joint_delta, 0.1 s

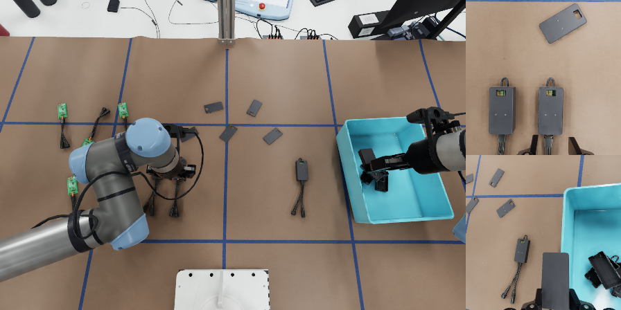R joints 48 -99 117 -50 124 58, 383 -405 176, 10 32 -94, 12 -95 -30, 37. L joints -28 -123 -96 -94 -108 -70, 394 143 45, 0 0 -100, -3 -100 0, 42. Camera 193 -21 796, 34 -1 -94, -1 -100 1

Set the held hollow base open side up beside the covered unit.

R502511495512516545463 L495503481511497512512
